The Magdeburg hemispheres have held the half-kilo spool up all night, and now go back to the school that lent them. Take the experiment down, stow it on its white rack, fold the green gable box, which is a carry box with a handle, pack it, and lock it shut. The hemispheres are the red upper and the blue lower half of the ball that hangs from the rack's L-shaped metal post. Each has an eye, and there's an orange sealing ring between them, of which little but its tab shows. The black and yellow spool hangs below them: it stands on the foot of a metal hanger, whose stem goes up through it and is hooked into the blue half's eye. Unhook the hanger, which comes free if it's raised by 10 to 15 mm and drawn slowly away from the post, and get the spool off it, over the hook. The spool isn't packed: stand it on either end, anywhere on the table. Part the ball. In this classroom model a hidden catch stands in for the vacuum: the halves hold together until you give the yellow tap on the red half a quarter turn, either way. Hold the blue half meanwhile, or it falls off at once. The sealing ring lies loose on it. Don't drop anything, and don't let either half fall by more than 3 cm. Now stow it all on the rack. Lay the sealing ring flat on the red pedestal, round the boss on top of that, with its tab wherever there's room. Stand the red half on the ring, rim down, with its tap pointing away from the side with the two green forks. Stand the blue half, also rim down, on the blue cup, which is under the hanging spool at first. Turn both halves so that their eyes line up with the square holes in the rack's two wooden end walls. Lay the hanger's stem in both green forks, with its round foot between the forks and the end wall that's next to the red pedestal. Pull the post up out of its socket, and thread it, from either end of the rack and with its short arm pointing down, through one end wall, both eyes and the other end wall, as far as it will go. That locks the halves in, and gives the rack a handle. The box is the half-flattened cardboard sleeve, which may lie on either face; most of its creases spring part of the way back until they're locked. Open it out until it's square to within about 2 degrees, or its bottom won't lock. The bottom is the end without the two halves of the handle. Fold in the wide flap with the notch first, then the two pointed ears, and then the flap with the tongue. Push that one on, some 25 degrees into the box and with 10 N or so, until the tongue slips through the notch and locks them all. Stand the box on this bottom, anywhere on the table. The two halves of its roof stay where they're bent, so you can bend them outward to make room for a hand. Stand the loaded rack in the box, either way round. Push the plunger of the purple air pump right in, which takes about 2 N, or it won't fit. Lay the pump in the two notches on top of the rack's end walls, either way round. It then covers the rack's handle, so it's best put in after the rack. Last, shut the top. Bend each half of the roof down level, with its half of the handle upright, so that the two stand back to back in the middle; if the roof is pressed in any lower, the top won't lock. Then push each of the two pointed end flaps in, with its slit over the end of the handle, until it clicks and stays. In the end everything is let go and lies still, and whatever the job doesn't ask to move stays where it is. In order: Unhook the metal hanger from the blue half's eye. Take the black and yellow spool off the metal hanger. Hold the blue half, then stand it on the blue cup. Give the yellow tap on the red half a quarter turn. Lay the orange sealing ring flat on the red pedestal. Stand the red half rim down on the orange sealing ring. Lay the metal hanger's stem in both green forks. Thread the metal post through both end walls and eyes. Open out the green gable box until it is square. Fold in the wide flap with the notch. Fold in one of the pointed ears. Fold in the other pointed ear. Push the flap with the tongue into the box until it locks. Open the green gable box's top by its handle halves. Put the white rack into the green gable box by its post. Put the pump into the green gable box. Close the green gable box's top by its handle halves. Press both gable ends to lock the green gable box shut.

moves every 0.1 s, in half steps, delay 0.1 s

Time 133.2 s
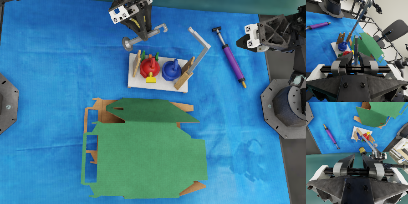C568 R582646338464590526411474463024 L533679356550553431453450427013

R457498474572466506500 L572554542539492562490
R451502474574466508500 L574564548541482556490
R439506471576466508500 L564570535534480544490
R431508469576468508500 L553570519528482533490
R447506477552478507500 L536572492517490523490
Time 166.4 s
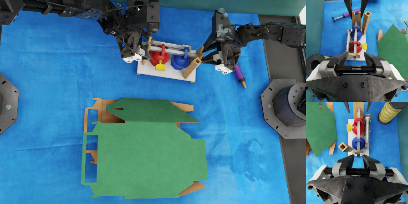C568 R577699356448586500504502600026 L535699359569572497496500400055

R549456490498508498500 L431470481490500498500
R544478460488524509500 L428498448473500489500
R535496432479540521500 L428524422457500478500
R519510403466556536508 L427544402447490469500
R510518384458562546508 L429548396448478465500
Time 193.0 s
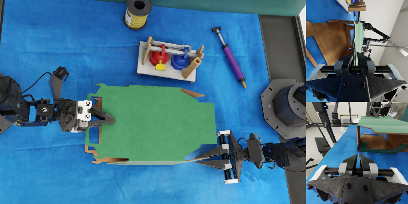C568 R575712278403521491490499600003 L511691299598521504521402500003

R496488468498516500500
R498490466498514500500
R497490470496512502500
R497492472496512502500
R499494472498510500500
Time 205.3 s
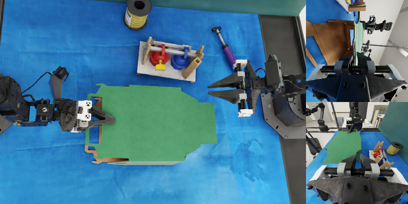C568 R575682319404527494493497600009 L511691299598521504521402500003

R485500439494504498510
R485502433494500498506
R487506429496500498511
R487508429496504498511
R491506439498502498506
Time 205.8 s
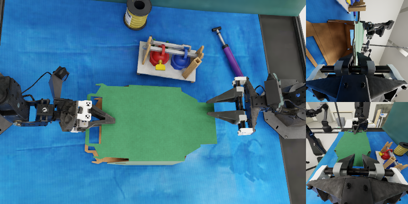C568 R573683306404528495495499600028 L511691299598521504521402500003

R492516460
R489528481498502496500
R492540492498502494500
R496548498500500492500
R500548498502498494500
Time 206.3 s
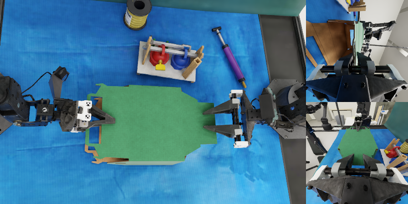C568 R572689302405531496496499600029 L511691299598521504521402500003

R502552500
R494544498500500498500
R484536495498500502500
R478534495
R472532495
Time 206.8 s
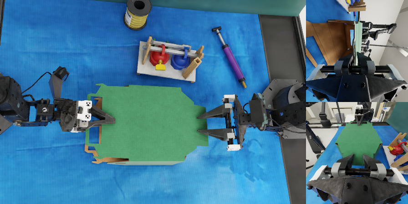C568 R571697301405531496495499600029 L511691299598521504521402500003

R470532497
R466534496
R464528498500502502500
R462524496500500506500
R460518498498500508500
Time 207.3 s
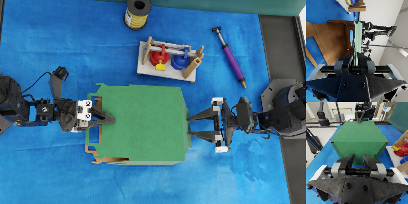C568 R564703301404529496495499600029 L511691299598521504521402500003

R458514498498500508500
R462510498498500508500
R466508498498502508500
R472506501498502506500
R474504501498502506500
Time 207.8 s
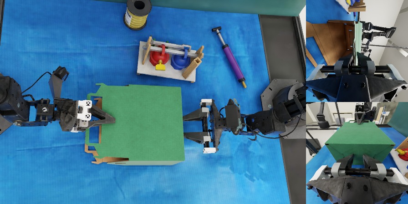C568 R557705301403524496495499600029 L511691299598521504521402500003

R472502501498500506500
R472500501498500506500
R472500501
R474500503
R480498501
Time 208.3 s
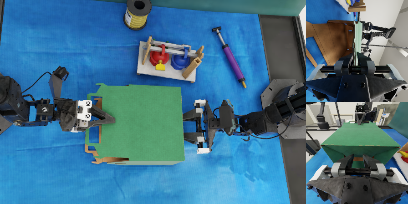C568 R553706300403522495495499600029 L511691299598521504521402500003

R482500501
R480502501
R482498501
R490500504
R498500502500500500500
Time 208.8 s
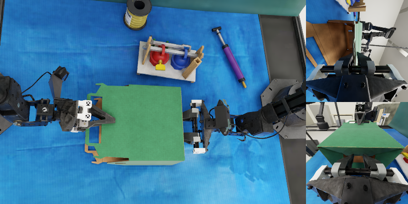C568 R551707300403522495495499600029 L511691299598521504521402500003

hold
R496498500
R496498500
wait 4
R496496502
R496498502
hold
R524502501500500498500
R550504504
R570500503
R574498500502500498500
R580484500506500494495
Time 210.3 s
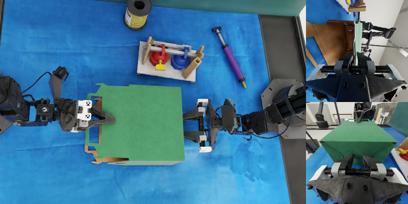C568 R559707302403523497496498600029 L511691299598521504521402500003

R584476500510500491495
R562482499508500492500
R572474504507500488487
R590460508507502484488
R604446503497498486487
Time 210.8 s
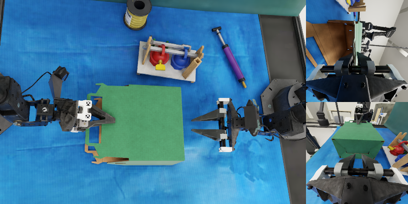C568 R573699303404527500498492600014 L511691299598521504521402500003

R604444501487494487492
R568468503488496491500
R532494502492498494500
R514512503
R510514500502498494500
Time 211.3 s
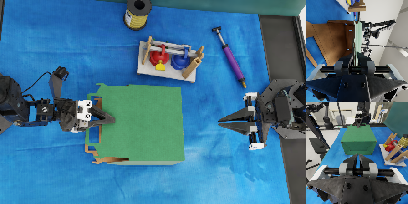C568 R585689302405530496496501600002 L511691299598521504521402500003

R510514500504498494500
R510516500504498494500
R508514498504496496500
R508514498504496496500
R508514498
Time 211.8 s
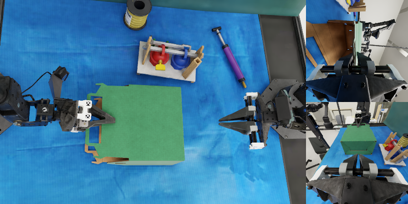C568 R585690302405531496496500600002 L511691299598521504521402500003

R506508498
R502506500
hold
hold
hold
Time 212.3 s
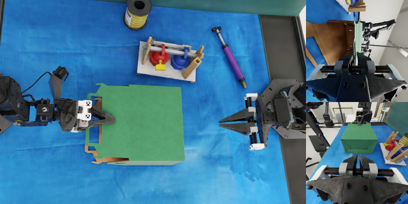C568 R586691302405532495494499600002 L511691299598521504521402500003

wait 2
R507478516484494501500 L512478499490502507498
R513454531470486503500 L522458501477502515498
R508424538476486509500 L524446503473504521498
R502408536493486514500 L522436501475504521498
R507412530515486513500 L520434497481506523498
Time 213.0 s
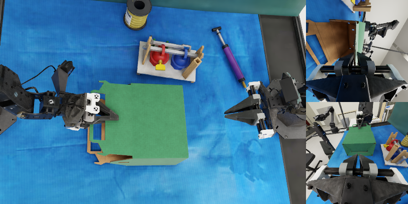C568 R588680308405527483487514598002 L513687301593537500536408512003

R508420534534488510500 L520430495485508523498
R505450522526492505500 L522426497489508525498
R502478508514496501500 L524422499493508528498
R498488498506496500500 L524426499498508532498
R494486496 L524426499500510536498
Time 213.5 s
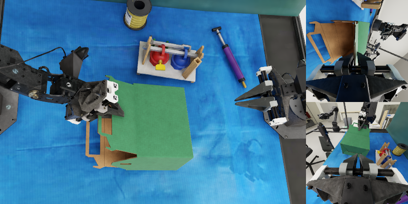C568 R590674312406528483482499598002 L516678301579561491562423517003

R492484498 L522426503504508538498
R492482498 L522428505506508542498
R492482498 L520430501510508545498
R492482498 L520430499512506547498
R494486500 L518434499514504551498
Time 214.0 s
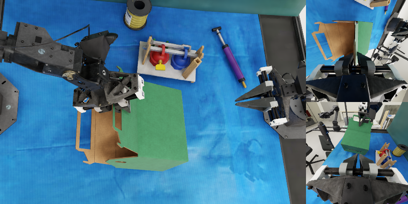C568 R590672312406528482481499598002 L518668302548587490588453509003

R496492500 L516436501513504553498
L512450497514504549498
L512460497514500543498
L528476499511498523498
L542486502506498504498
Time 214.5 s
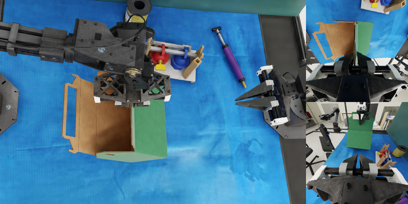C568 R589671312405527482481499598002 L521664303508600498600492505003

L554486503502498492498
L556488501502498492498
L558488501502498492498
L558488503502500494498
L558488503500500494498
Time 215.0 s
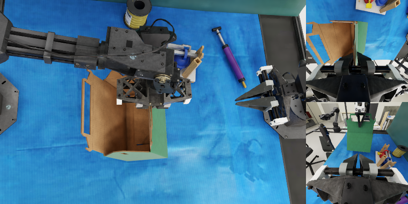C568 R589671312405527482481499598002 L532665303508600499600492505003

L558488503500500494498
L556488503500500492498
L556488503500500490498
L556488503501498488498
L556488503503498486498
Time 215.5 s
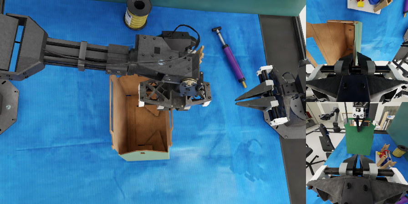C568 R589671312405527482481499598002 L544669304508600499600492505003

L556486503503498486498
L554484503501500488498
L550486504500500490498
L548484504500500490498
L544486502500498492498
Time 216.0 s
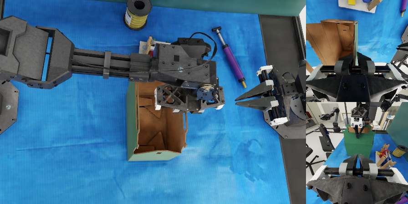C568 R589671312405527482481499598002 L553675305507600499600493505003

L542488502500498494498
L526490499
L508490496502500496498
L502490494
L502488496
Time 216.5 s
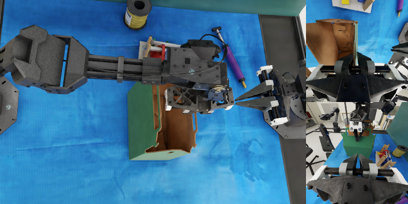C568 R589671312405527482481499598002 L558676305508600499600492505003

L502488496
L500488496
L502488494
L502488496
L502486494
L500488496
L500488496
L500488494
L502486496
L502486496
L500486496
L500488494
L500488496
L500488496502500496538
L502486496502500496538
L502478496500500494528
L504476494500500494508
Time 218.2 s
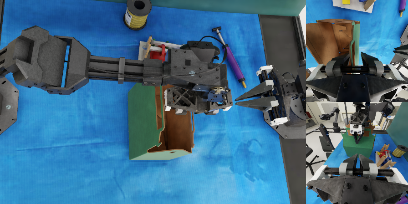C568 R589671312405527482481499598002 L558678305506600499600494505039

L504476496500500494500
L504478496500500494500
L502480494
L504480496500500494500
L504480496500500494500
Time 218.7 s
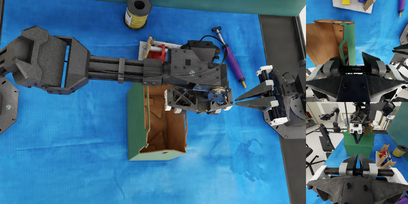C568 R589671312405527482481499598002 L558676305508600500600492505039

L500462496
L496442498
L488432497500500494500
L484432495500500492500
L478436497501500486500
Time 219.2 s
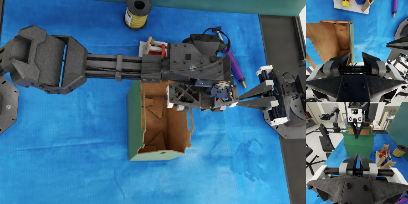C568 R589671312405527482481499598002 L557666305511599500599489505039

L474440497501502482500
L468460498509524480494
L466480498519544483495
R496488500500500504500 L464492498527560483490
R492480500 L462502498533566484492
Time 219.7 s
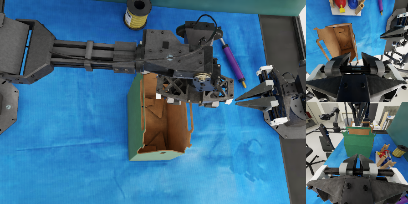C568 R589671312405527482481499598002 L551656304527596504595475481032

R464456490499500488500 L462504500535570484489
R439440483495502470500 L462506500537572484492
R427438478496504458500 L464506502539570484489
R425442476500506452500 L464506500541570482492
R427444476506510452496 L464508500545570482491
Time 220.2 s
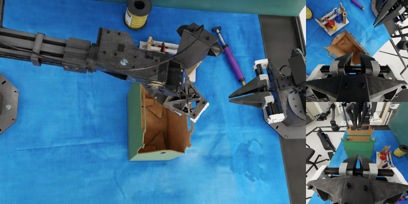C568 R577660309413546484485506599002 L542655304545589510564476427015

R429442478510512454500 L466510498547570482494
R433450481512518455500 L470506499549568480489
R439462485514524455500 L472500497549566478492
R466480492511516471500 L486500499533542486500
R492488498509506486500 L498506502514516495500
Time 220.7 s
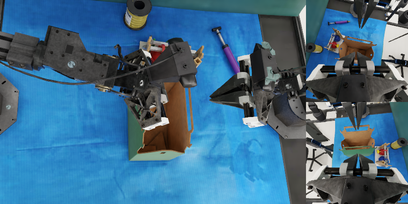C568 R562653306433574500501501600000 L535651304565575512519499402000

R504490504 L504514504
R504490500 L504518502
R504486498 L504520502
R504486498 L504520502
R504488498 L504520502
R504486498 L504520502
R504488498 L504518502
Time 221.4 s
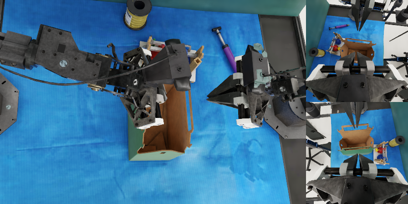C568 R562654306435576502502499600000 L535651304566575512517501401000

R504490498 L504516500
R502494500 L502512500
L500508500
hold
hold
